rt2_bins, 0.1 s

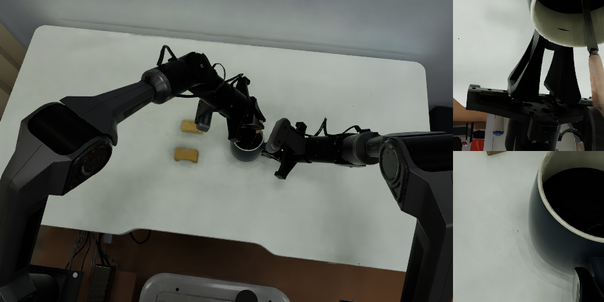R 371 -102 61, 20 66 -73, 95 -31 -2, 18. L 395 -65 156, -4 -64 -76, 100 -4 -2, 11. Camera 81 -30 848, 33 4 -94, 12 -99 0

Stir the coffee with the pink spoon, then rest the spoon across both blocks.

0 128 128 128 128 128 128 255 126 135 128 128 128 128 255
